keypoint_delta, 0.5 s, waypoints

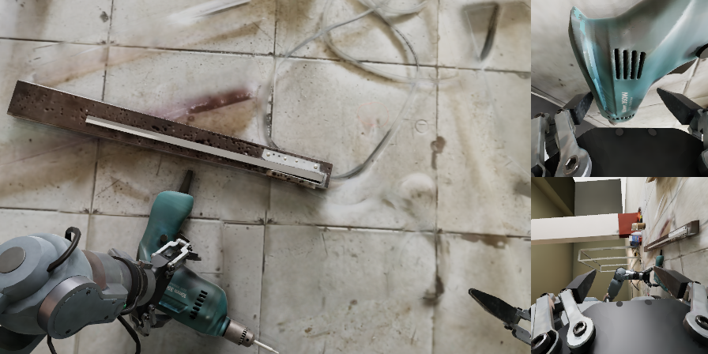R 256 426 -83, -85 -1 52, -1 100 0, 101. L -109 687 -113, 35 92 -18, 43 1 90, 101. Camera 716, 3 99 10, 100 -3 0

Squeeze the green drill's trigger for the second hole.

R500500500500504501501495500 L474433512502500504498500496
